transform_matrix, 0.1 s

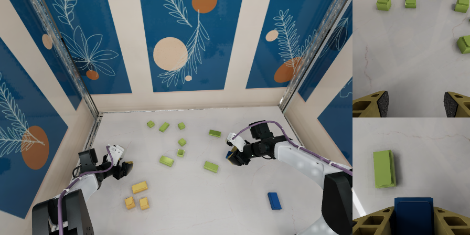R 365 -162 90, 30 50 -81, 84 -54 -2, 31. L 364 314 80, 68 -48 -56, -57 -82 2, 54. Camera -56 76 814, 68 0 -74, -2 -100 -3
right matrix: 0.452 0.839 0.304 0.365 0.673 -0.544 0.502 -0.162 0.586 -0.022 -0.810 0.090; gripper: 0.031
left matrix: 0.471 -0.566 0.676 0.364 -0.308 -0.824 -0.475 0.314 0.826 0.015 -0.563 0.080; gripper: 0.054

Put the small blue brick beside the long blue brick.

right matrix: 0.563 0.725 0.396 0.352 0.589 -0.689 0.422 -0.199 0.579 -0.004 -0.815 0.081; gripper: 0.000
left gripper: 0.056
